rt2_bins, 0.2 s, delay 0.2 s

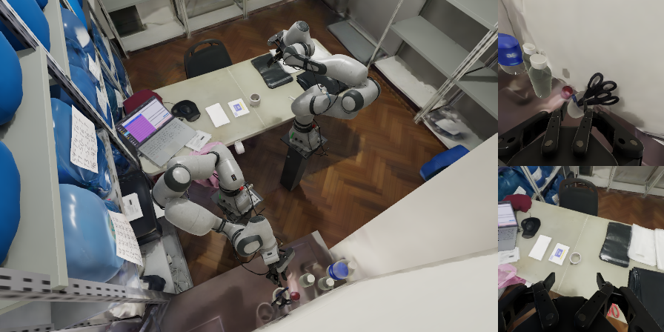R 344 -373 389, 47 1 -88, 2 -100 -1, 89. L -548 474 154, -71 20 -67, -7 94 35, 40. Camera -511 654 1440, 35 -34 -87, -69 -72 0

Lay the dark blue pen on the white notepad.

0 128 128 128 128 128 128 0 123 129 124 128 128 128 139
